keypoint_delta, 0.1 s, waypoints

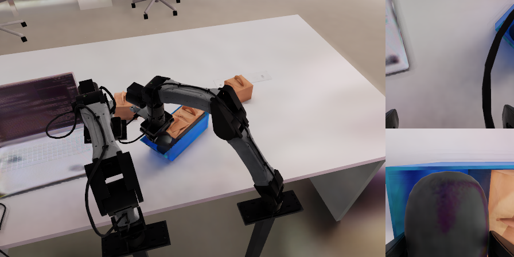R -133 820 750, -5 99 16, 61 -10 78, 65. L -274 728 649, -5 93 36, 99 0 12, 81. Camera 938, 0 73 69, 100 1 0

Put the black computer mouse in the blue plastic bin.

R505524498502498510490501493 L500500500496500499504500501
